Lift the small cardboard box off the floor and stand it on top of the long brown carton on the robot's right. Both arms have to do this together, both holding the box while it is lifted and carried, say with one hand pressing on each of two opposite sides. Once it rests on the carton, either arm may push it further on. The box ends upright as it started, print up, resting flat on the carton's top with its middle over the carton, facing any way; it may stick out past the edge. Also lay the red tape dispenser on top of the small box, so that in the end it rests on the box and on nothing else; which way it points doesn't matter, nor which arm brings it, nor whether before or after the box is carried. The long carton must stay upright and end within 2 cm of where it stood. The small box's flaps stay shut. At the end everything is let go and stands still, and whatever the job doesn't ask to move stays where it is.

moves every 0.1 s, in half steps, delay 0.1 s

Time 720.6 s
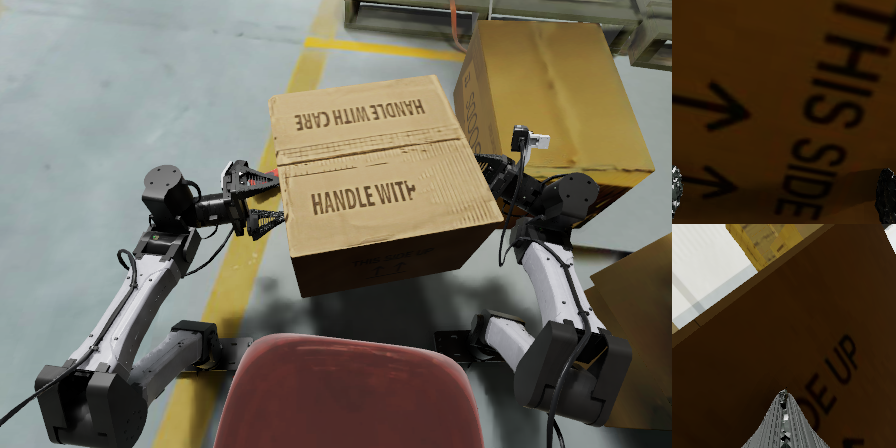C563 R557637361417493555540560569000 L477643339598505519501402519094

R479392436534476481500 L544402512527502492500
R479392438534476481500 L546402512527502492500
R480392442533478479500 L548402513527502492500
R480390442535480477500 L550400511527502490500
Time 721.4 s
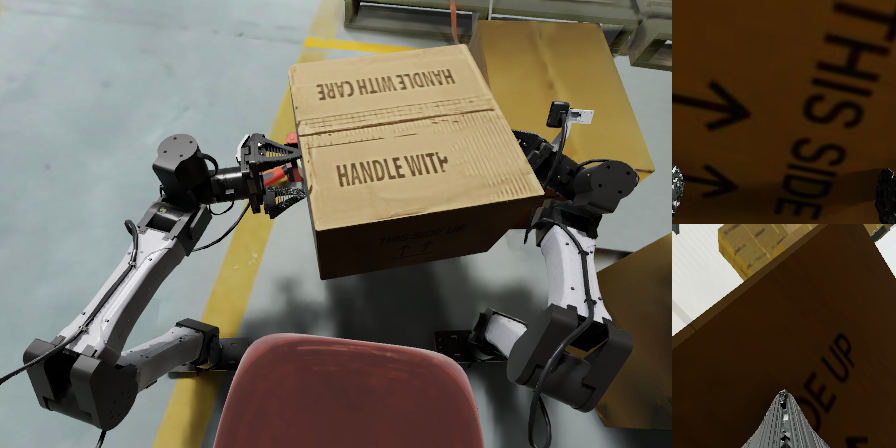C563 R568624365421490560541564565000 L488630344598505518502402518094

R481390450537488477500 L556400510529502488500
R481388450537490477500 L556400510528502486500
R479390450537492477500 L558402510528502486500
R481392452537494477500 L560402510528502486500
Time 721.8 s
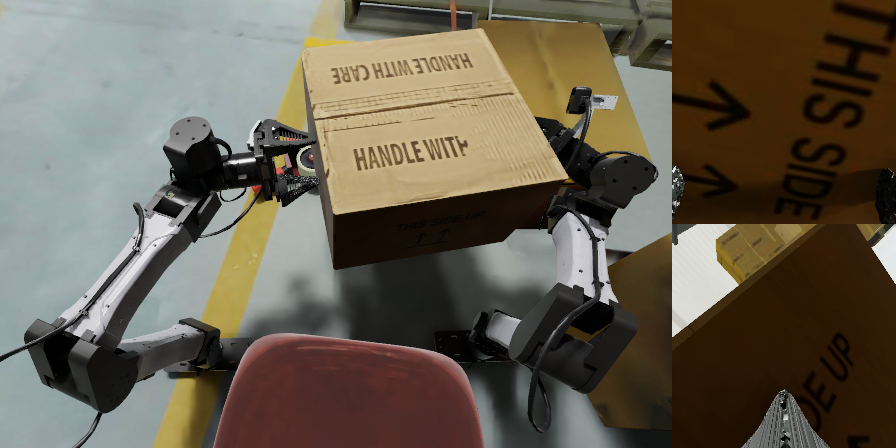C563 R574618368423489562541566563000 L494624347598506518502402518094

R482394456535494479500 L562404510528500486500
R480396458535494477500 L562408510528500484500
R478396461535494477500 L564410511528500484500
R478398461535494479500 L564410511528500484500
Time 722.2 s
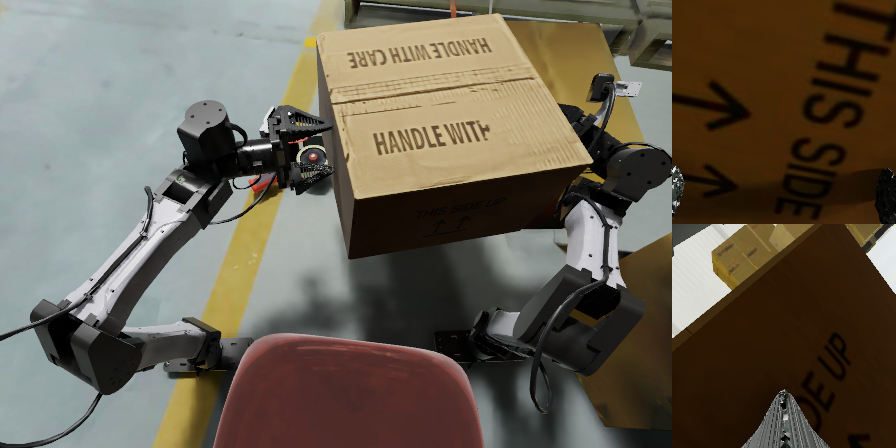C563 R581614371425488565541569560000 L500620350598506518503402518094

R481398462535496479500 L566410513528500482500
R479400465535496479500 L568412513528500482500
R481400466535496479500 L571414514530500482500
R480400471535496479500 L573414514530500482500
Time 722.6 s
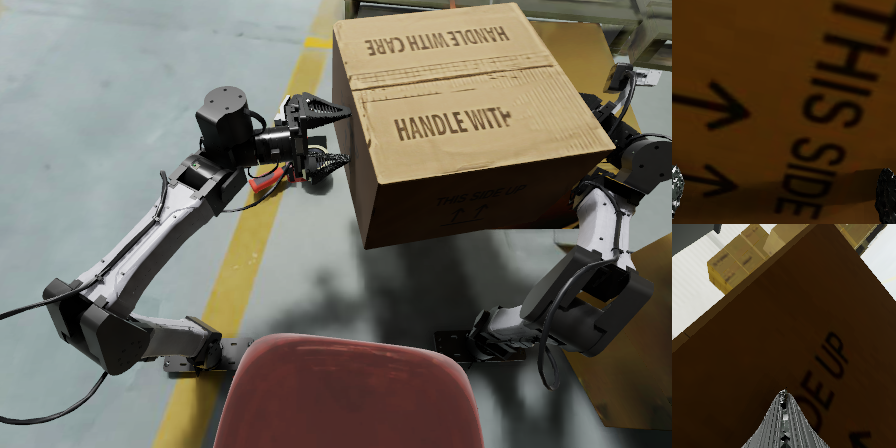C563 R588612375427488568541572556000 L508617353598507519503402518094

R480402474535496479500 L575416516529500480500
R481404476533496479500 L577418518529500480500
R481406482533496479500 L579420519529502480500
R480408485533494479500 L584424521529502480500
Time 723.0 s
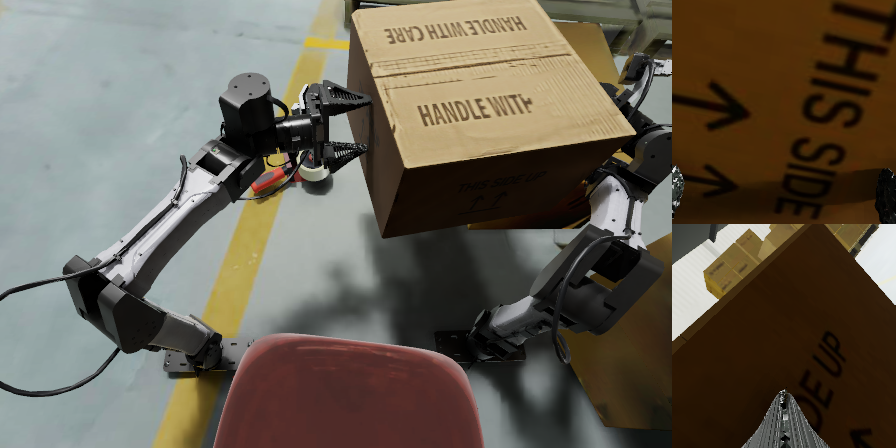C563 R596612381429489569540575553000 L516615358598508519504402518094

R481412491533494479500 L586428522531502479500
R481414495531494479500 L588430522531502479500
R482416499532494481500 L592434524531502479500
R482414500530494482500 L596436523531504477500
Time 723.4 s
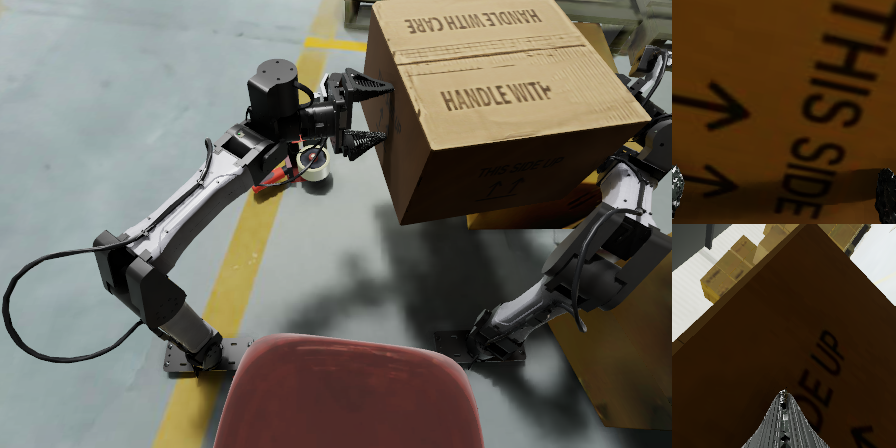C563 R605614388430489571538578549000 L524616365598509520505402519094

R480416505530494482500 L596436525533504477500
R479416509530492482500 L598436523533504477500
R475418512529492480500 L598438521533504475500
R473418512529492480500 L599440517533506475500
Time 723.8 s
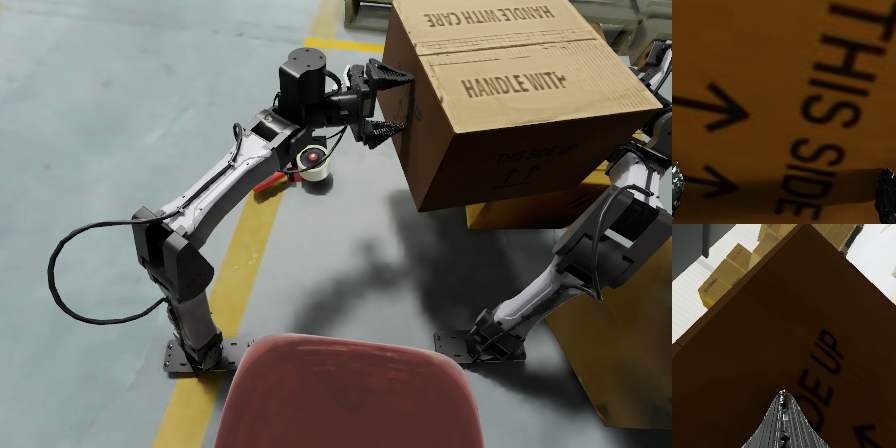C563 R614617397431489572535582546000 L534619374597511520506402520094

R471418510529492478500 L597442515535508473500
R469416512529492478500 L597442513534508471500
R465418511527492478500 L592440505536510469500
R461420509527490476500 L589438500536510467500
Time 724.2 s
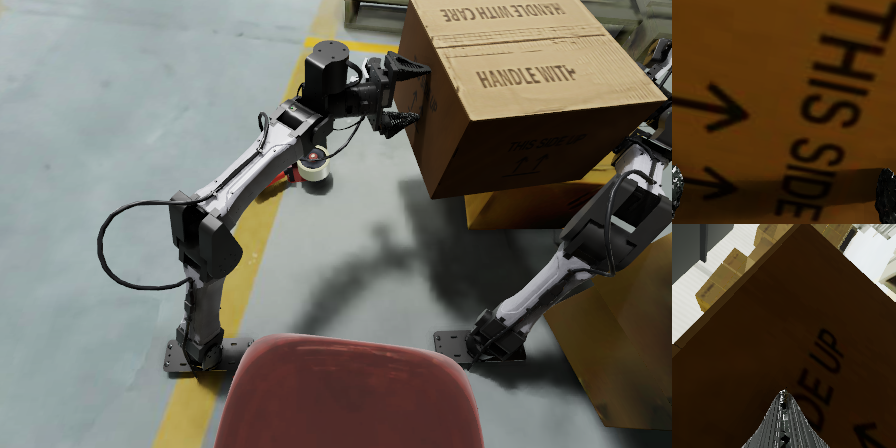C563 R623621404432490573535582544000 L542623383597510520506402519094

R465434511521492479500 L583450501532510467500
R470448514518492481500 L579464503530510468500
R475460512512494486500 L571478500526510470500
R477470511509496489500 L565490501524508472500
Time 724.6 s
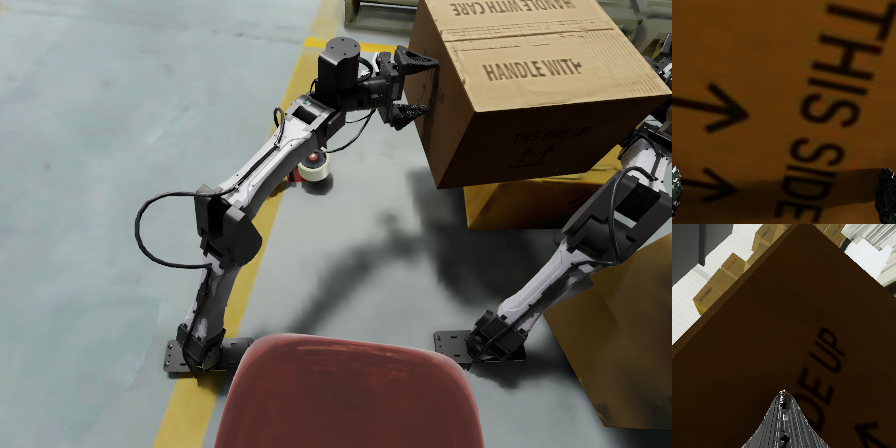C563 R628621409434489574536582545000 L547625390598506519503402517094

R479478509507496491500 L560496496521506477500
R483486510503496494500 L559498492519506479500
R483486508501496496500 L559494488520504481500
R487490510500496498500 L557500488516502484500
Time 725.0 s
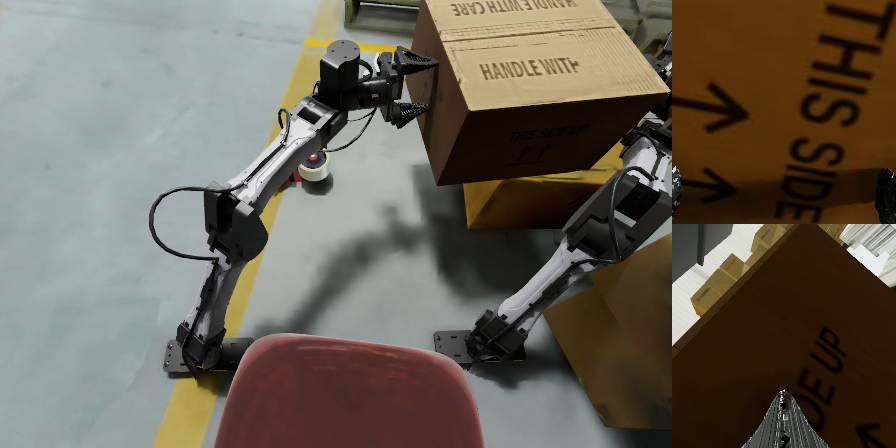C563 R630621410434489574538581545000 L548627394598503517500401517094

R491494509498496500500 L555502486514502486500
R493498511496498501500 L552504485512500488500
R495500511496498503500 L551508487511500488500
R500504512495498505500 L551512489511500490500
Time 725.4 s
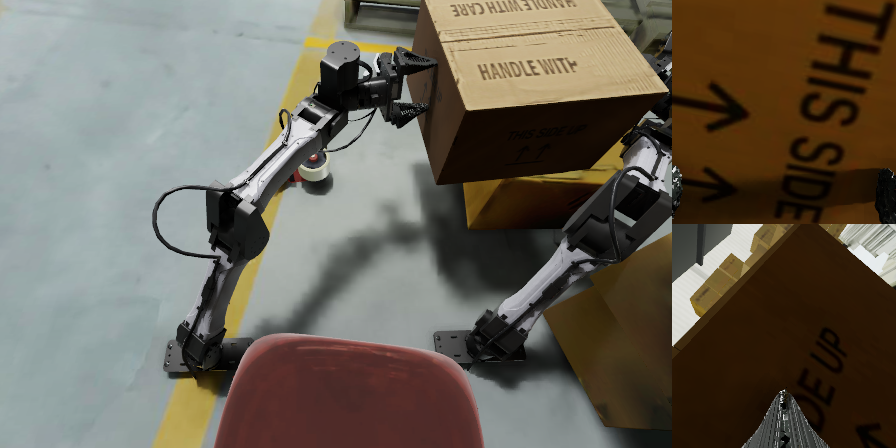C563 R630621410434489574538580546000 L548628395598503517500401517094

R502506512493500507500 L549518491509500491500
R506510511491500507500 L548522495507498493500
R504510512491500507500 L548522493507498493500
R504508512493500507500 L548522493507498493500
R504508512493500507500 L548522493507498493500
